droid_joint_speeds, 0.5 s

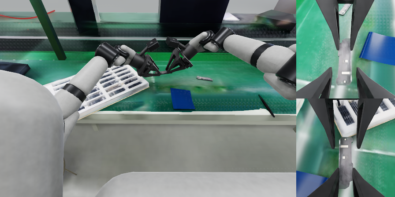R joints -60 19 -46 -51 16 -2 -81, 611 -35 81, -15 69 -71, 98 20 -1, 18. L joints -29 27 -22 -100 8 34 -65, 601 17 80, 16 -80 -58, -98 -21 1, 35. Torso joints 480. Base. Camera 64 59 457, 70 0 -72, 0 -100 1

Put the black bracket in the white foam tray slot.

[0.00, 0.00, 0.00, 0.02, 0.00, -0.01, 0.00, 0.85, 0.00, 0.00, 0.00, 0.00, 0.00, -0.01, 0.00, 0.86, 0.000, 0.000, 0.000, 0.000]
